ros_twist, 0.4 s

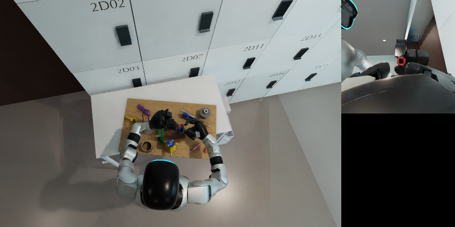R 299 -82 201, -18 75 64, 96 26 -4, 23, tips -27 70 135, -27 99 127, -55 42 57. L 291 -38 227, -19 -94 -27, 1 -28 96, 15, tips 25 70 127, 29 94 125, 56 43 50. Camera -14 -21 1181, 36 2 -93, 8 -100 1

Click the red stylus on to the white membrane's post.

right_twist: {linear: {x: -0.033, y: -0.123, z: -0.022}, angular: {x: -0.69, y: 0.01, z: -0.18}}
right_gripper: {position: 0.030}
right_thumb: {thumb_x: 0.000, thumb_y: 0.000, thumb_z: 0.000}
right_index: {index_x: 0.000, index_y: 0.000, index_z: 0.000}
right_middle: {middle_x: 0.000, middle_y: 0.000, middle_z: 0.000}
left_twist: {linear: {x: -0.013, y: -0.050, z: -0.007}, angular: {x: 0.68, y: 0.01, z: -0.22}}
left_gripper: {position: 0.000}
left_thumb: {thumb_x: 0.000, thumb_y: 0.000, thumb_z: 0.000}
left_index: {index_x: 0.000, index_y: 0.000, index_z: 0.000}
left_middle: {middle_x: 0.000, middle_y: 0.000, middle_z: 0.000}
